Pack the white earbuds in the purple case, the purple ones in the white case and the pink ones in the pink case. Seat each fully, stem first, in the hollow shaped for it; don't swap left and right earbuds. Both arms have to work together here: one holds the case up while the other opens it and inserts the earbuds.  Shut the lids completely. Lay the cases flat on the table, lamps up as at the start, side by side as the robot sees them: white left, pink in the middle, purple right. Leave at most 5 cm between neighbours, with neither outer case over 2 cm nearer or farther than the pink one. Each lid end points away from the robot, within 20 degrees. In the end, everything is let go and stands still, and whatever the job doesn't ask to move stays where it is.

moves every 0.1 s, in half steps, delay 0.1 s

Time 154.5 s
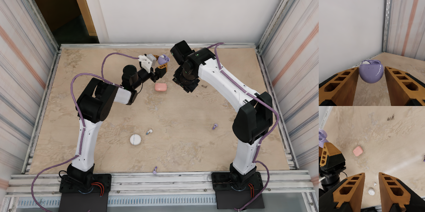C561 R526696381491595529575525439028 L506699421575494566566498425049

R421566429467512510500 L431506503
R425566427467514510500 L442506499
R432564425466516509500 L459508493
R435562422466518507500 L476510490
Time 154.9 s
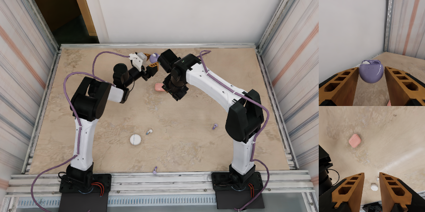C561 R513704373488597519571522433029 L496699423575493566566498425049

R438564417465518505500 L484510491
R441564414466518503500 L486512492
R445564409465518500500 L486512492
R449564406464518498500 L485512494
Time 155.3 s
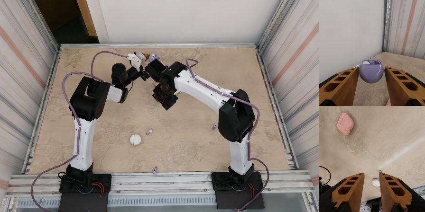C561 R505709366487598512567517428029 L496698423576493565565499424049

R454562409465518496500 L485512494494498499490
R471550425469516496500 L485512494494498499490
R480546435473514497500 L485512494494498499490
R488544443476512496500 L485512496
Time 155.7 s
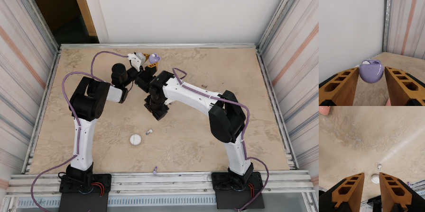C561 R497716357488599504563511423029 L496698422576493564565498424049

R490548441476510496500 L485514496495498502490
R491550440476508494500 L486512496
R495546441476508494500 L487510499
R497536451480506496500 L490510498
